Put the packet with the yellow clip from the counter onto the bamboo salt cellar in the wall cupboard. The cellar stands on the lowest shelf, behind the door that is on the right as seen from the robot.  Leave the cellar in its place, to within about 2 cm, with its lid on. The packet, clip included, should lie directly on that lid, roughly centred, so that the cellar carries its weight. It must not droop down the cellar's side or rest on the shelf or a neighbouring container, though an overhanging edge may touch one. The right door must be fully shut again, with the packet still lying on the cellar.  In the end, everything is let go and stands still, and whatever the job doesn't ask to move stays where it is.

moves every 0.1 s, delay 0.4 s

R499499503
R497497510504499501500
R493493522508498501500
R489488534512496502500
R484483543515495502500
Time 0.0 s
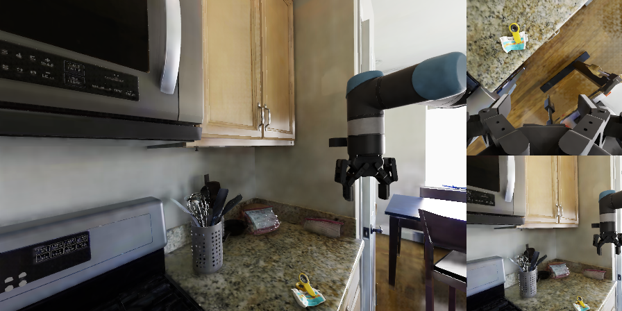C501 R583534357500600497600500506085

R481477551519495503500
R478471557522495503500
R476465561524495503500
R473459562525494503500
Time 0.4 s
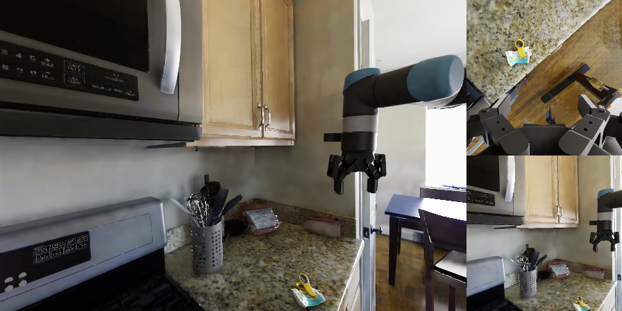C501 R580531366498600508600501509085

R471453562527495503500
R471449560527495504500
R471446555528496505500
R472443550528497505500
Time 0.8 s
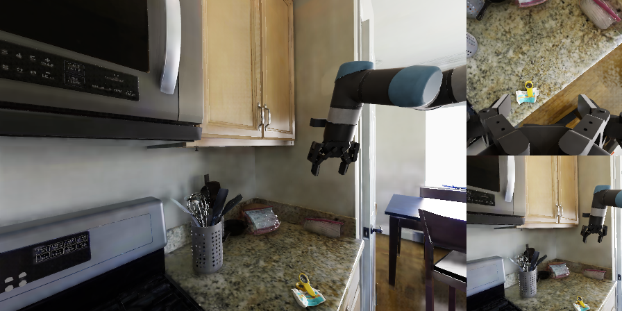C501 R572520387493593535599501516085

R474442543527498505500
R477443537526498505500
R480447530524499505500
R482451524522499505500
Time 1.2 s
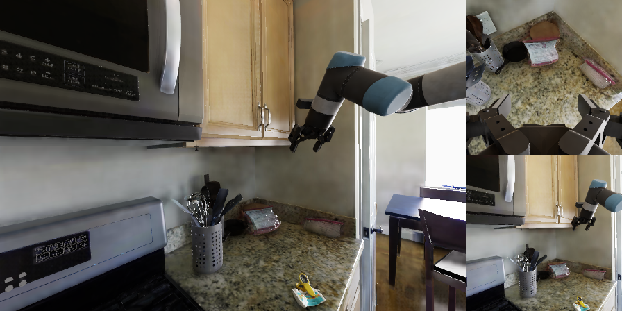C501 R562501409486575564598500522085

R485456518519500505500
R488463513517500504500
R491470508514501504500
R494479505510501503500
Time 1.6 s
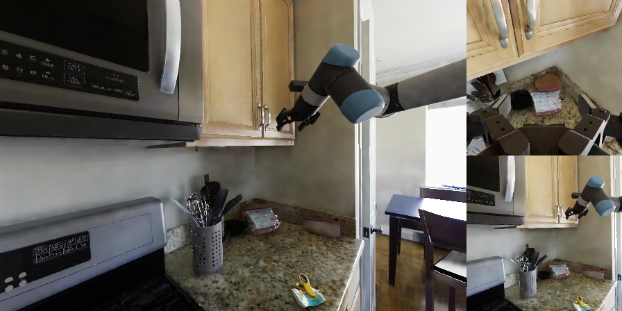C501 R555483421481552583597499523085

R496487503506500502500
R498496502
hold
hold
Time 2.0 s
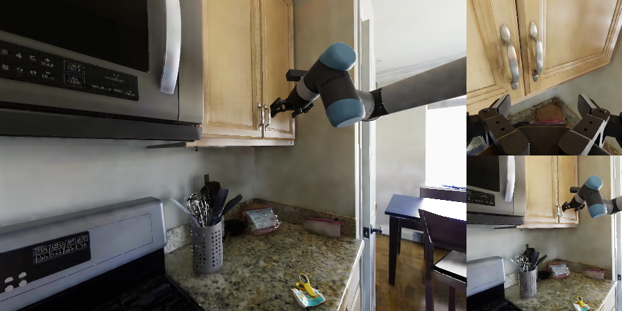C501 R550467427478530593597500523085

R499502500
R499502500
hold
hold
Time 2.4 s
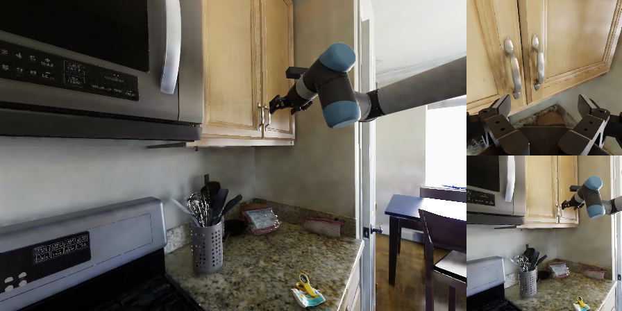C501 R549464427478525594597500523085

hold
R499500506499500500460
R498500512499500500460
R497499516500500500460
R496499516500500500466
R498498510500500500482
R498498511500500500490
R498499512
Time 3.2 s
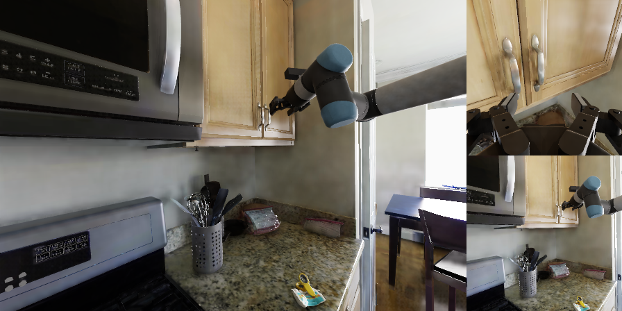C501 R549465430478526594597500523061

R496499517
R497499516
R497498516
R497499516
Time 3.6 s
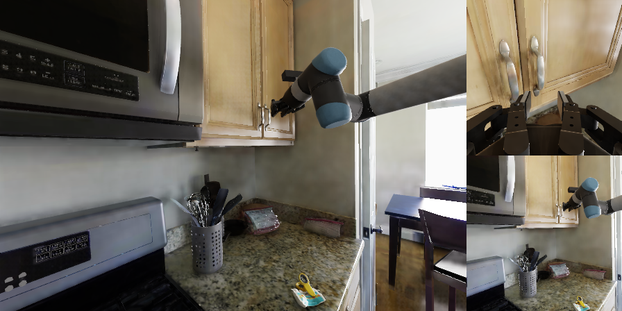C501 R548465434478526594597500523035

R496499517
R496499517
R497498516
R497498516
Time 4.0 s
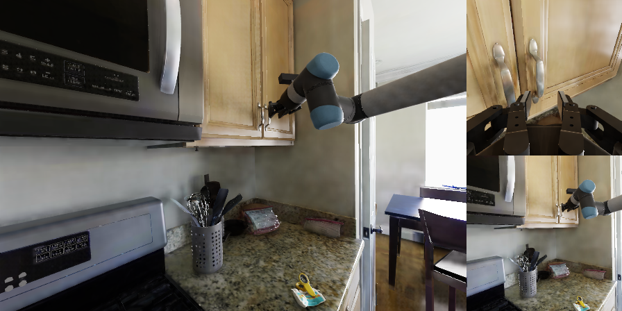C501 R547465439478526594597500523035

R498499513
R498499511
R502500506
R504499503
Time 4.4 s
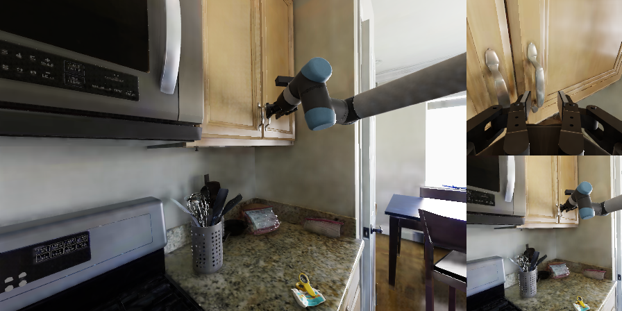C501 R545465445478526594597500523035

R507499498
R509498495499500500500
R512499492
R514499491498500500500
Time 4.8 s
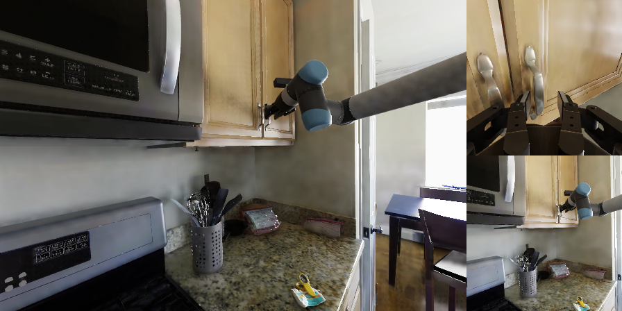C501 R545465449478526594597500523035

R515499490
R515498490498500500500
R515498490
R515498490498500499500
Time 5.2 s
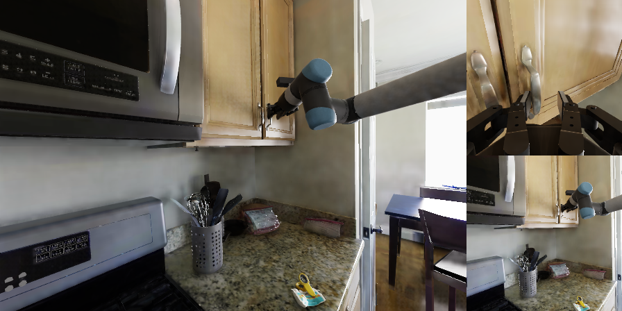C501 R548465447478527594597500523035

R515499490
R515499491
R515499492499499500500
R516498492
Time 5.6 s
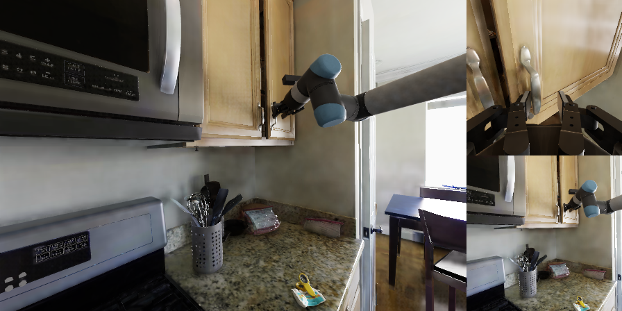C501 R552465444478530593597500523035

R516498491498499500500
R515499491
R515499492498499500500
R516500493498498499500
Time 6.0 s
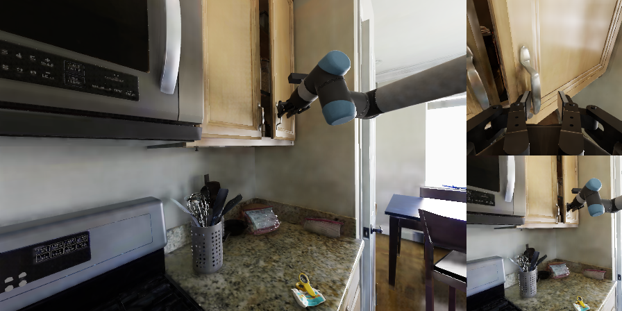C501 R557464441478531592597500523035

R517499493498498499500
R515499493
R515499493499498500500
R516500493498498500500
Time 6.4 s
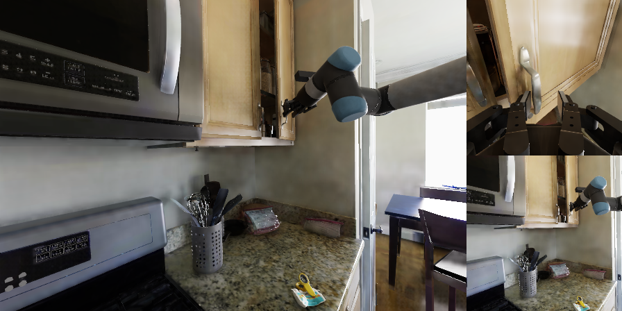C501 R562464438477533591597500525035

R517499493498497500500
R516499494
R516499495499497499500
R516500495498497499500
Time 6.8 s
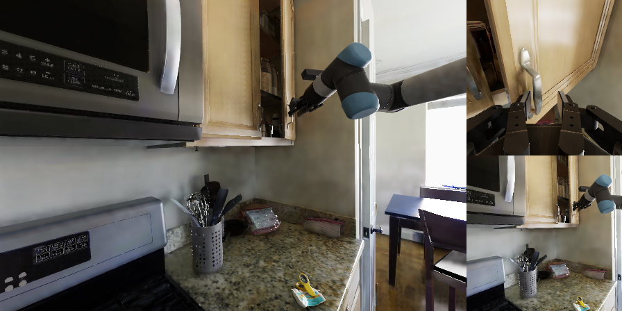C501 R568464436475535590596500527035

R517500495498497499500
R515500495498498500500
R516500495499497500500
R516499495498496500500
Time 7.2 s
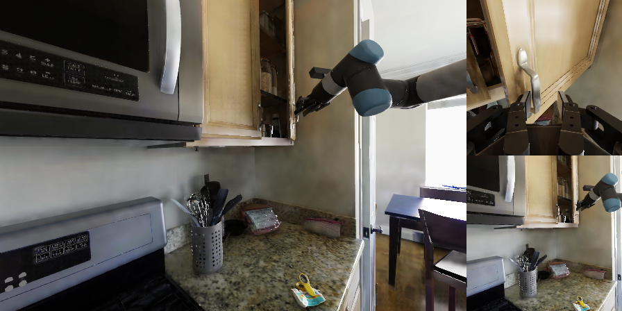C501 R573464435472537589595500530035

R517500496499496499500
R516499496498497499500
R516499497499497499500
R516499497498496500500
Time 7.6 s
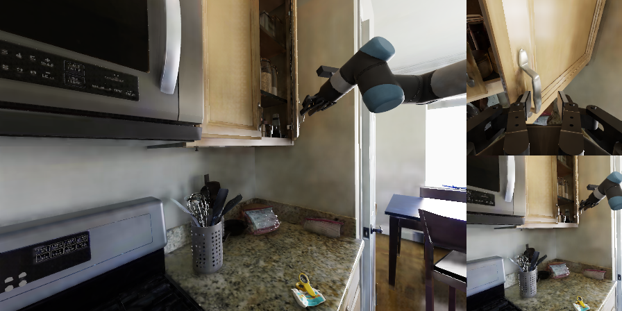C501 R579464433469539587594500533035

R517499497499496500500
R516499497499496500500
R516499498499496499500
R516499499499496499500
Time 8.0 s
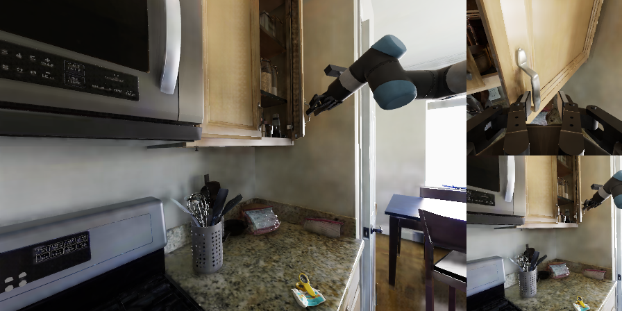C501 R584464432466542584593500538035

R517499498498496499500
R516498498499496499500
R515498499499495499500
R515497500499495499500
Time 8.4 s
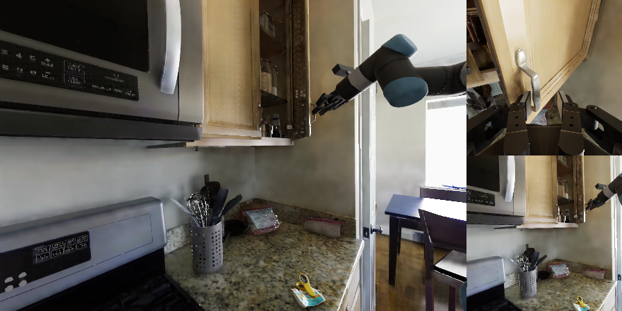C501 R590464432462543582591500542035

R516497500499495500500
R516497499499496499500
R516497500499496499500
R516497500499496499500
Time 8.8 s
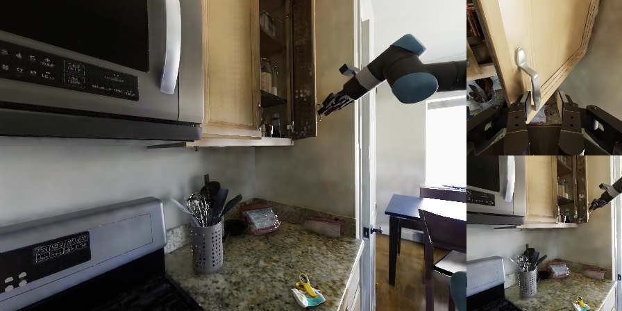C501 R596464432458545578588500547035

R516497501499495499500
R515497501500495499500
R515497502499495499500
R516498502499495499500
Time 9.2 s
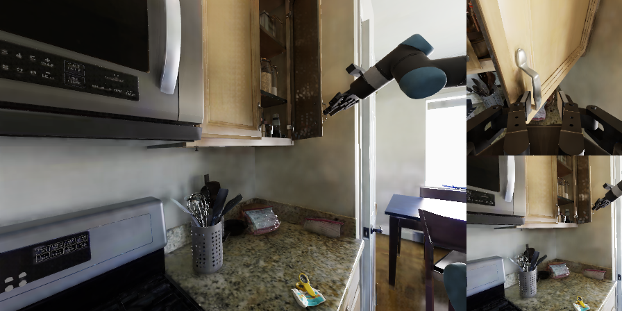C501 R602464432454547575585500552035

R517498503499495499500
R516498503499495499500
R515498504500495500500
R515498504500495500500
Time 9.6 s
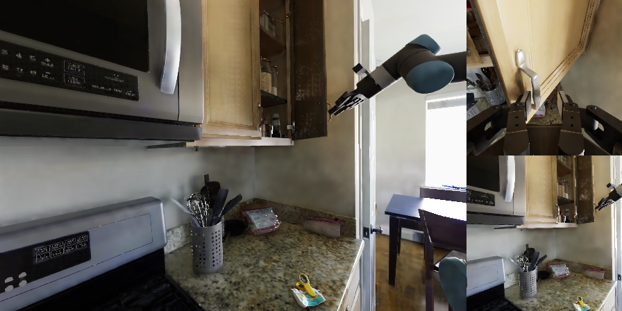C501 R607464433450549571582500557035

R516498504501495500500
R515498504500495500500
R515499505500495500500
R515499505500495500500
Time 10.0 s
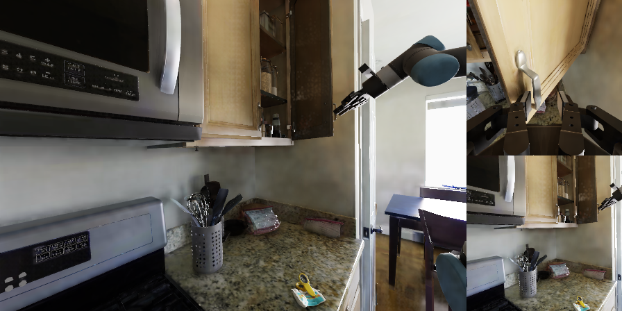C501 R613464434446550567578500563035

R516499506500495500500
R515498505500495500500
R515498506500495500500
R515498506501495500500
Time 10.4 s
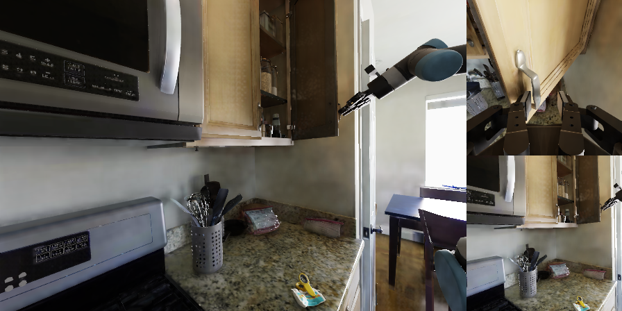C501 R618464436442550564574500568035

R516499507501494500500
R515499506501495500500
R514498507500495500500
R514498507500495500500
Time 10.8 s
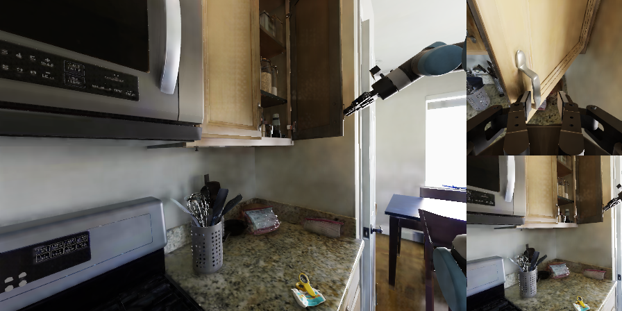C501 R623464438438551560569500572035

R515498508500494500500
R515499507500495500500
R509499505500497501500
R508499505500497501500
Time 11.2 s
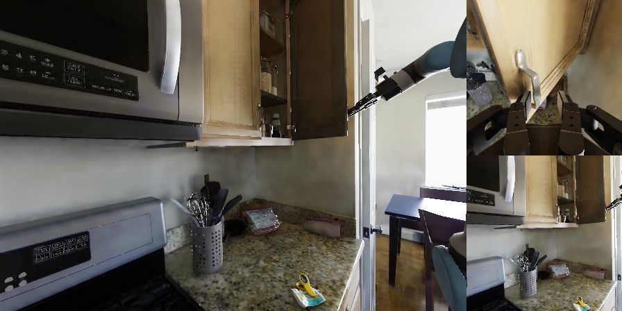C501 R629464440434550555564500577035

R508499505501497500500
R511499506501496500500
R509499505500497500500
R509499505500497500500
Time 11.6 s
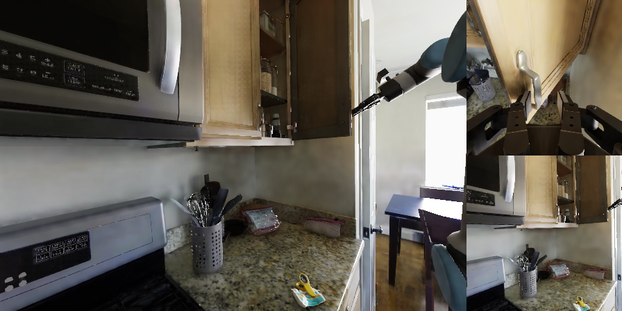C501 R633464442430550551560501580035

R508499505
R507499504500498500500
R505499503
R505499503500498500500
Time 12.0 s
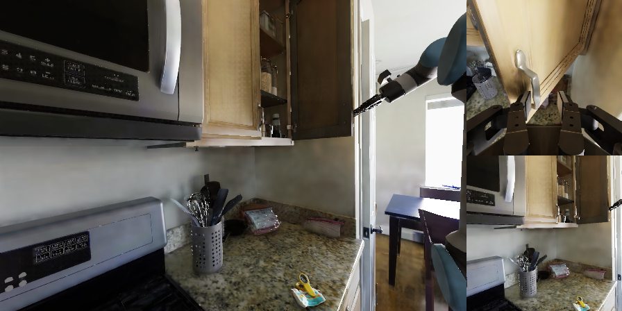C501 R635464444428550549556500583035

R505500503
R506500503500498500500
R505500503
R505499502500498500500
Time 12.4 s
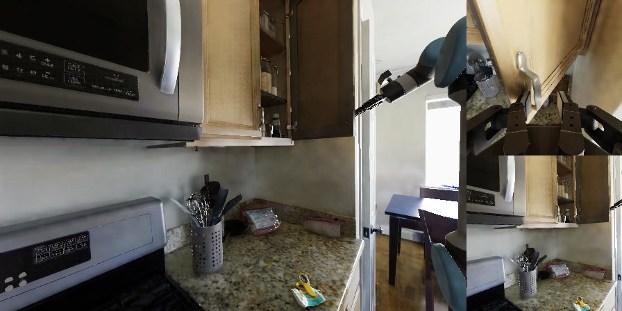C501 R638464445427550546554501584035

R504499502
R504499502
R503500502500499499500
R503500502
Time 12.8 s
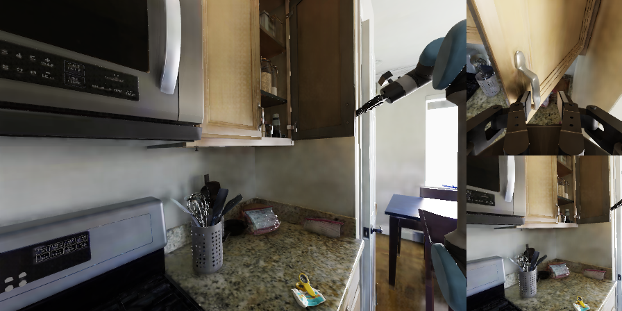C501 R639464446426550545552501585035

R503500501
R503500501500499500500
R503499501
R503499502
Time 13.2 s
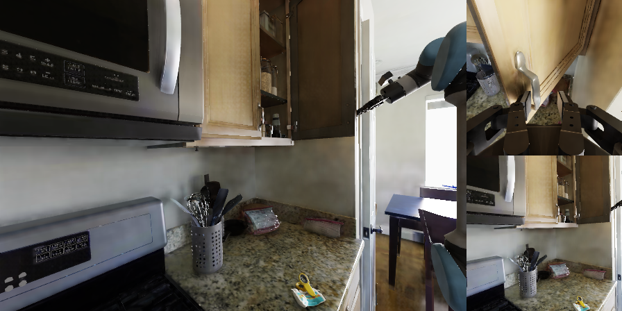C501 R640464447425550544551500586035

R503499502500499500500
R503500502
R503500502
R503500501
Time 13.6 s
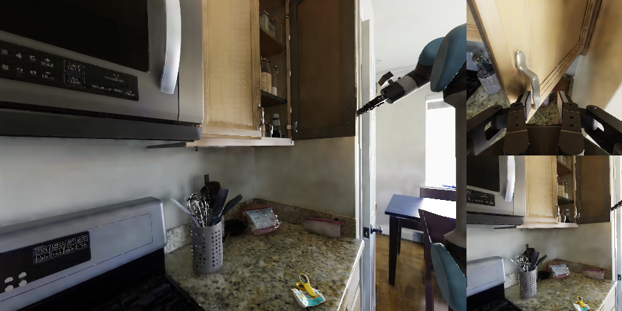C501 R641464448425550543550500587035

R503500501
R502500500
hold
hold
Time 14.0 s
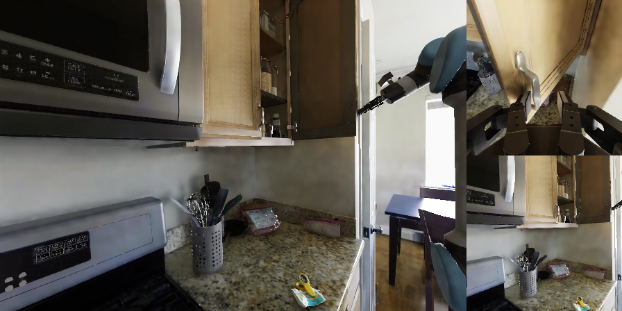C501 R642464448424550542549500587035

hold
R505500496500502500500
R513503484501507500500
R522508470501514501500
R524513461501519501500
R521515462501519501500
R513512472501514501500
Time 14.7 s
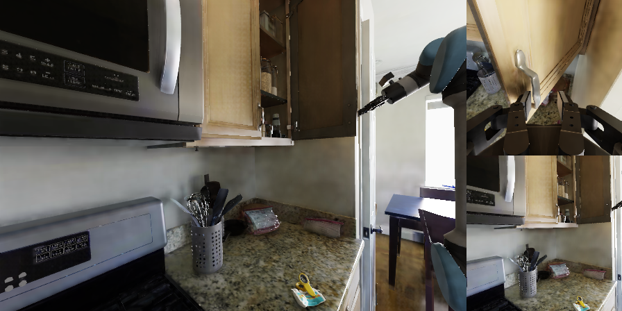C501 R642464448425550542549500587035

R505506486501506501500
R500501496
hold
hold
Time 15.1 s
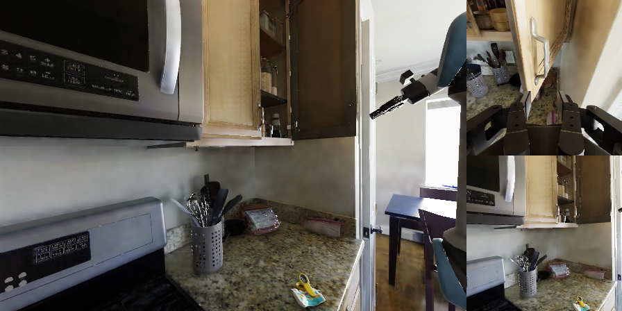C501 R651469435435549558567500574035

hold
R496506500498500500500
R489522499494500500500
R478547496488500501500
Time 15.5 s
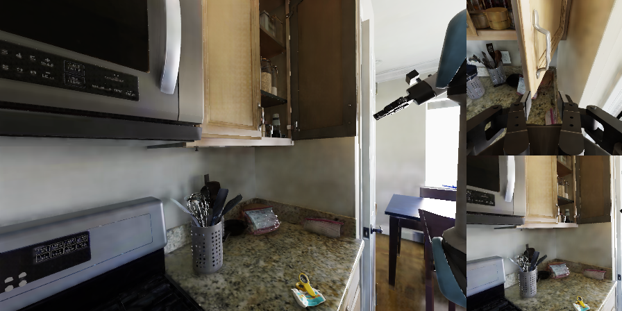C501 R652470433437548561569500572035

R467570491483500501500
R458587486479501500500
R453597480477502499500
R450602473477504497500
R451601467478505496500
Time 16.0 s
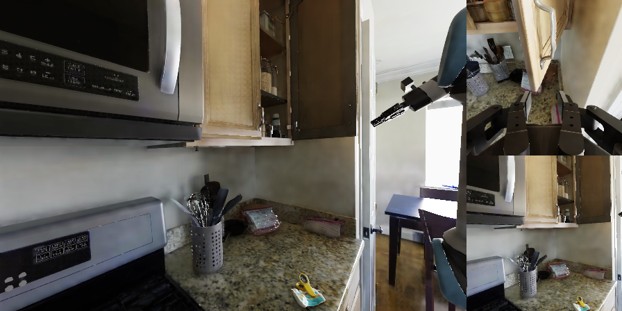C501 R647480432437553556569507572035

R455593464480505495500
R462580465483505495500
R471562470488505496500
R481539479493504497500
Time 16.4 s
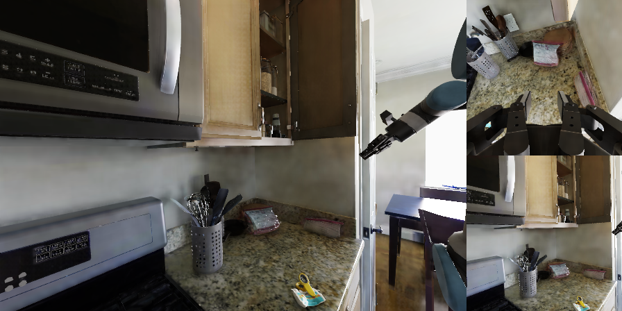C501 R631515425439568541572526565035

R491517490497502499500
R497504497
hold
hold
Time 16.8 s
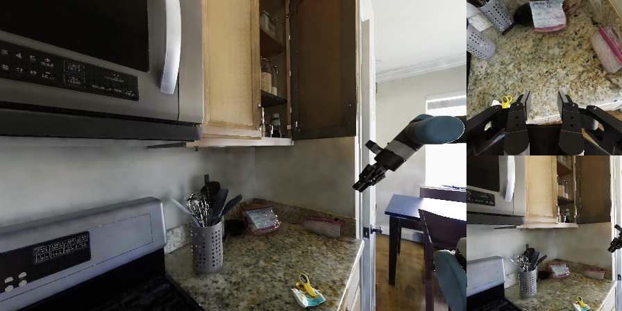C501 R618542414445578530577533554035

hold
R498502499499499499500
R493509499498499498500
R486518498496499496500
R478529496494500494500
R471537493493500492500
R465544491493501490500
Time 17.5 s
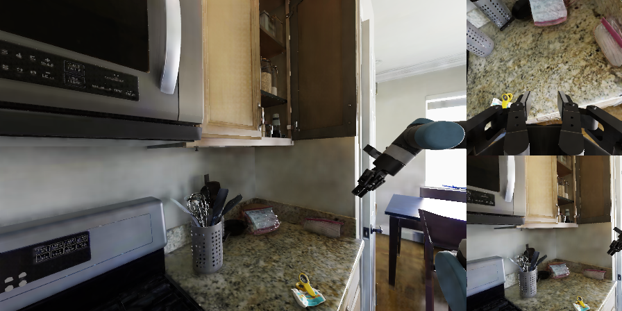C501 R617545412446579529578534553035

R460548488493502489500
R456550484494503487500
R453551480496504487500
R452550476499505486500
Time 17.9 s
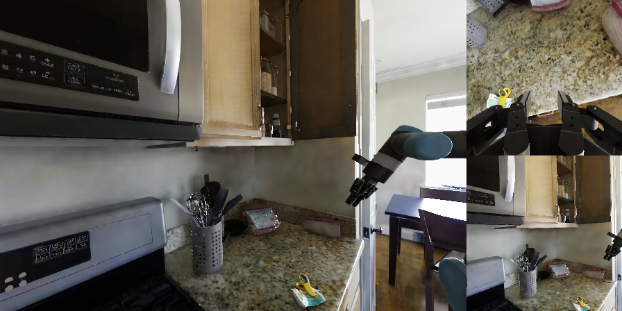C501 R608555411453585523580531551035

R451548471502506487500
R452543467504507488500
R455538463507508491500
R458533460509509493500
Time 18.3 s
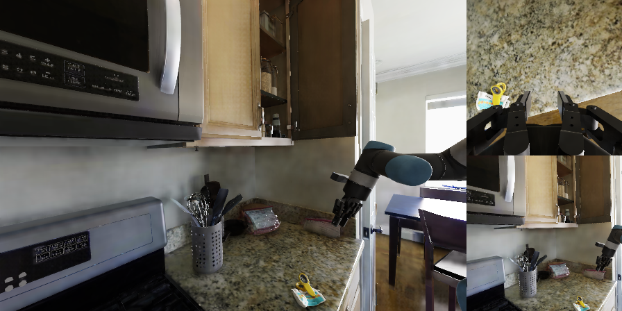C501 R593572405468593519586521546035

R463527457510509496500
R467521457511509498500
R473516458511508500500
R478511461511507501500
